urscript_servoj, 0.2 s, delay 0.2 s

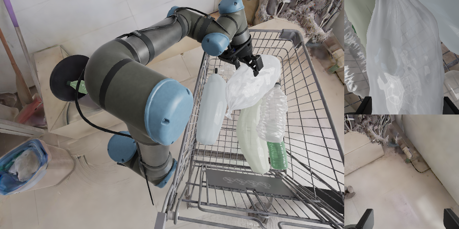R joints -72 -54 -110 -79 83 14, 373 -529 845, 48 0 -88, 3 -100 1, 88. L joints -107 -108 -105 -65 62 -166, 430 73 537, -26 -40 -88, 43 77 -48, 88. Camera -16 198 1360, 23 17 -96, 24 -96 -11
servoj([-1.2539, -0.9468, -1.9277, -1.3839, 1.4432, 0.2530]) # right
rq_move(0) # right
servoj([-1.8679, -1.8829, -1.8262, -1.1295, 1.0764, -2.8926]) # left
rq_move(0) # left

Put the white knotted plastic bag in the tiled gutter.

servoj([-1.8802, -1.8616, -1.8034, -1.1734, 1.0514, -2.9040]) # left
